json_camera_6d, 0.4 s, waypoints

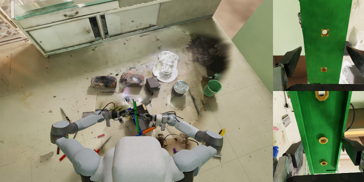R 0 203 1232, -99 -13 4, 2 -41 -91, 70. L -12 175 1244, 99 -11 7, -2 41 91, 85. Camera 1509, 2 -41 -91
{"right": {"position": [0.000, 0.203, 1.232], "rotation": [-0.133, 0.903, -0.409, 0.017, -0.410, -0.912], "gripper": 0.070}, "left": {"position": [-0.012, 0.175, 1.244], "rotation": [0.134, 0.904, -0.407, -0.018, 0.413, 0.911], "gripper": 0.085}}

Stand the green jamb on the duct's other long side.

{"right": {"position": [-0.001, 0.202, 1.233], "rotation": [-0.134, 0.904, -0.407, 0.018, -0.408, -0.913], "gripper": 0.056}, "left": {"position": [-0.012, 0.174, 1.245], "rotation": [0.135, 0.904, -0.406, -0.025, 0.413, 0.911], "gripper": 0.045}}
